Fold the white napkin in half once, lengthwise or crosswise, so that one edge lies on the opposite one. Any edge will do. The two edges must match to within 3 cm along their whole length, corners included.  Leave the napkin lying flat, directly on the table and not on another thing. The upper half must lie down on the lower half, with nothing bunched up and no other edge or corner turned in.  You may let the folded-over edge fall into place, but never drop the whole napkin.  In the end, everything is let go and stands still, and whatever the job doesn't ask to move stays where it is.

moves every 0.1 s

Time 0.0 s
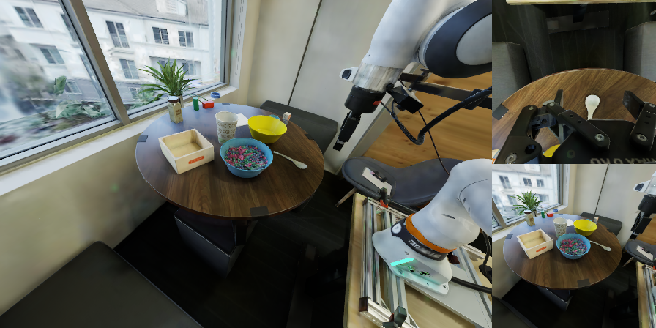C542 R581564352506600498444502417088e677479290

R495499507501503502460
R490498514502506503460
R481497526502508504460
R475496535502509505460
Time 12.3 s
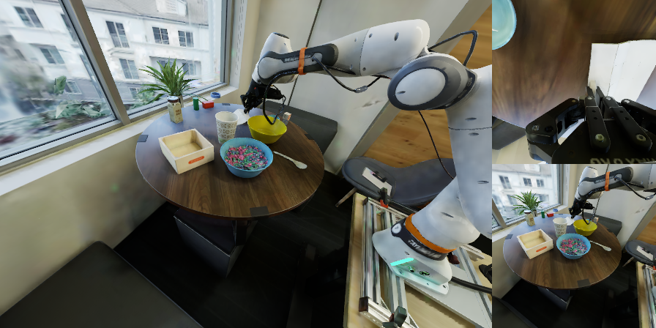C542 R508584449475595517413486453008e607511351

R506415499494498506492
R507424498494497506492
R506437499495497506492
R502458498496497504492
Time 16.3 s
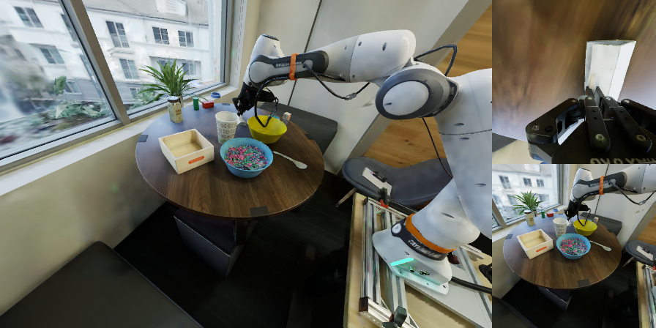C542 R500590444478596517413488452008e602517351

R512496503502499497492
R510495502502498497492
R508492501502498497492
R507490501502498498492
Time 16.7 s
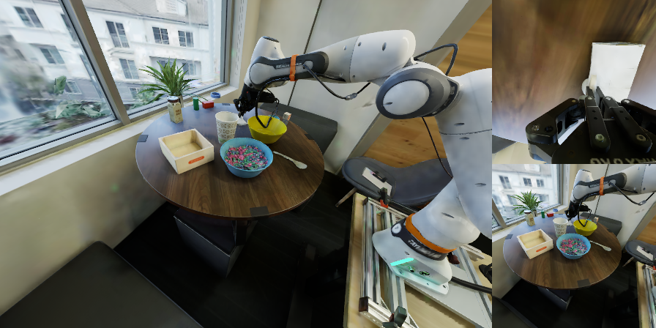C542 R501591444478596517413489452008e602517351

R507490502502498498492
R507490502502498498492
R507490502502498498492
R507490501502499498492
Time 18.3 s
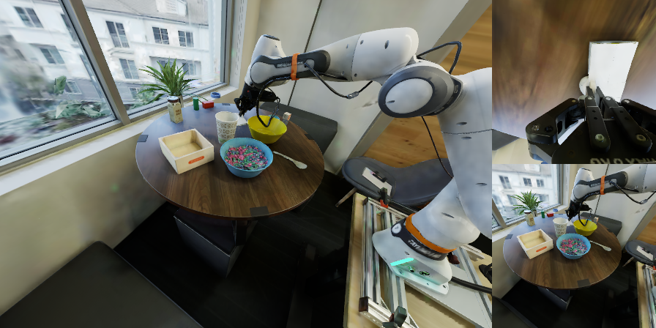C542 R502589445479596518413491451008e603516351

R503495500
R502498499
hold
hold
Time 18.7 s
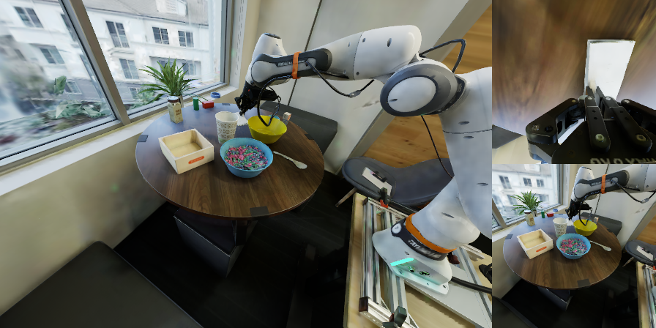C542 R503589445480596518413491451008e603515350

hold
hold
hold
hold
hold
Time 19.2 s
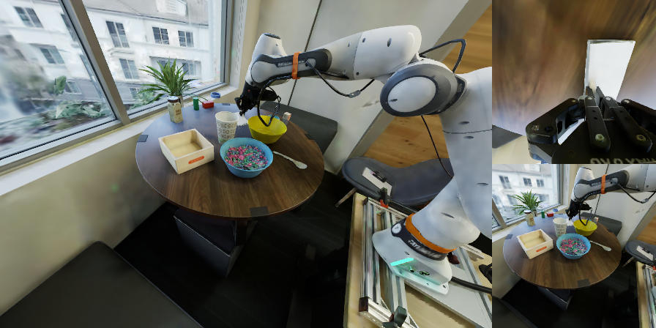C542 R503589445480596519413491451008e603515350

hold
hold
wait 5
R500500500500500500540
R500499500500500500540
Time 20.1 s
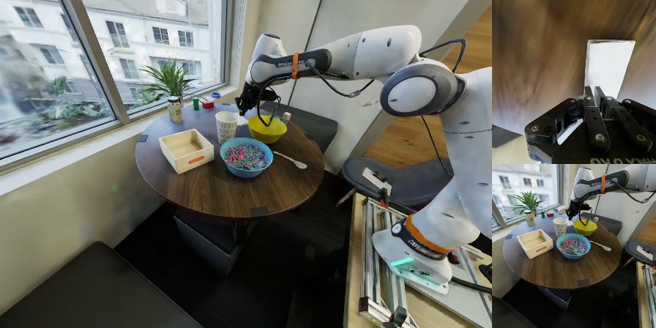C542 R503589445480596519413492451016e603515350

R500499500500500500540
R500498500500500500540
R501493499500500500540
R502488498500500500540
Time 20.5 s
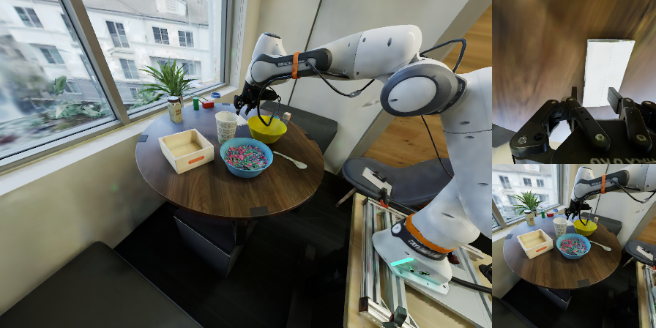C542 R503588445480596519413492451055e603514350

R505476496499500500538
R508467493499500499528
R511458490499500499519
R513454488500500500509
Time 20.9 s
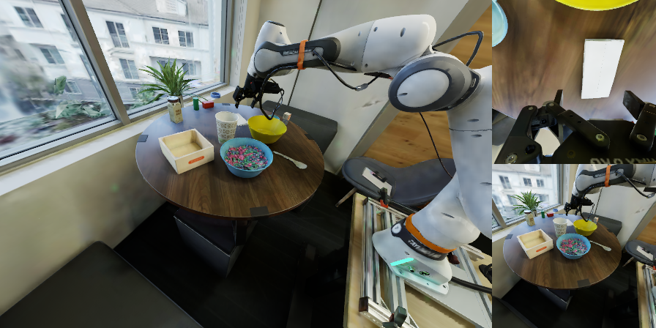C542 R505578443480596518413492451089e605510348

R514458487
R516464486
R514476487
R511485490
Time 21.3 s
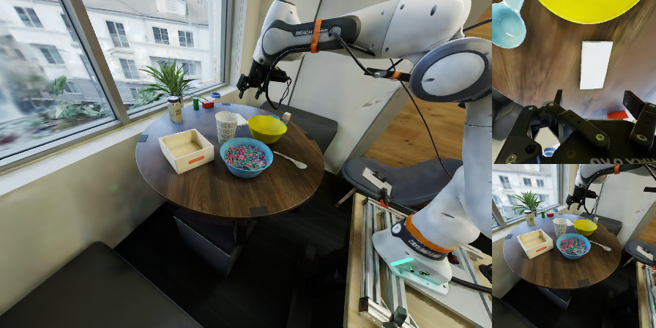C542 R508567440480596519414491450089e609504345

R507494493
R504500496
R502502498
R500502499
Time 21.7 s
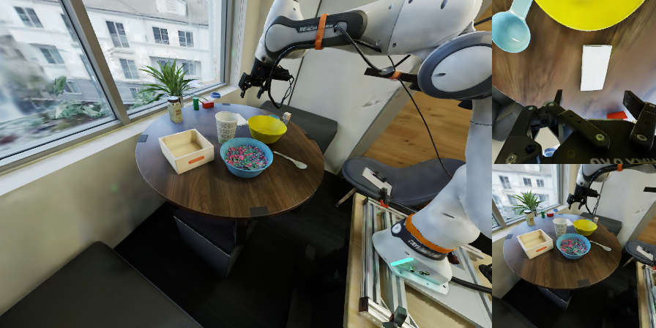C542 R510566439480596518413491451089e610501344

hold
hold
hold
hold
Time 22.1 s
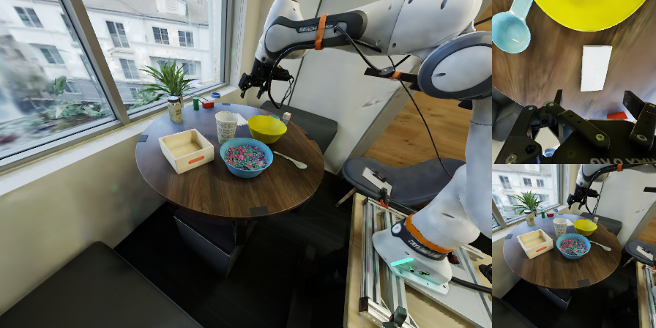C542 R510566439480596518414492450089e610501344

hold
hold
hold
hold
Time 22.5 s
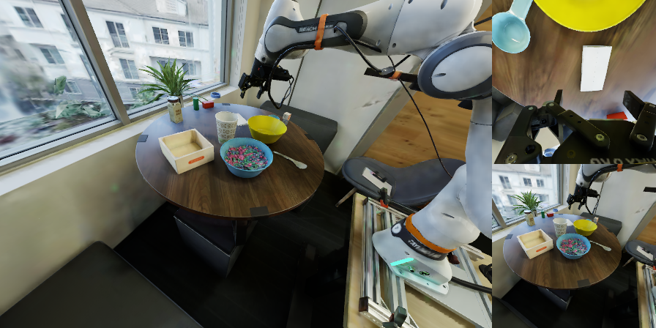C542 R510566439480596518414492450089e610501343

hold
hold
hold
hold
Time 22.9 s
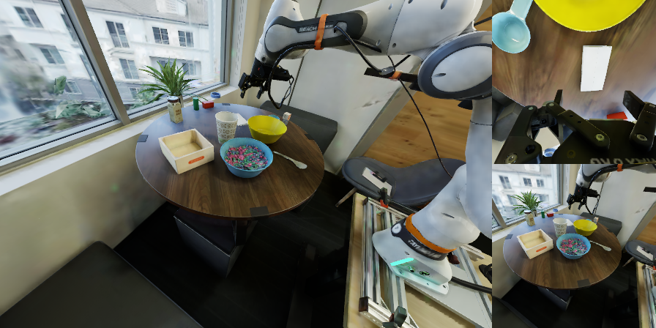C542 R510566439480596518414492450089e610501343

done
